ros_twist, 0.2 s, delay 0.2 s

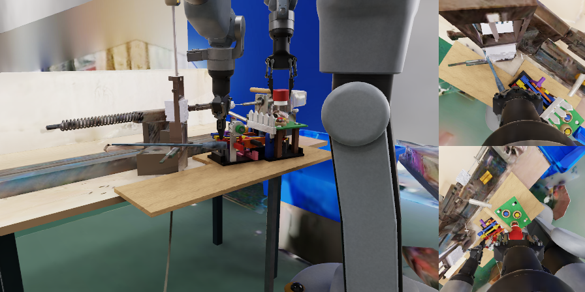R 229 -75 204, -10 20 -98, -94 -33 2, 48. L 352 80 95, 4 -9 -100, 17 -98 9, 0. Camera -71 926 307, 44 -86 -25, -89 -45 0

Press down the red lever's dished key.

right_twist: {linear: {x: 0.000, y: 0.000, z: 0.000}, angular: {x: 0.00, y: 0.00, z: 0.00}}
right_gripper: {position: 0.003}
left_twist: {linear: {x: -0.004, y: -0.002, z: 0.024}, angular: {x: 0.00, y: 0.00, z: 0.00}}
left_gripper: {position: 0.000}
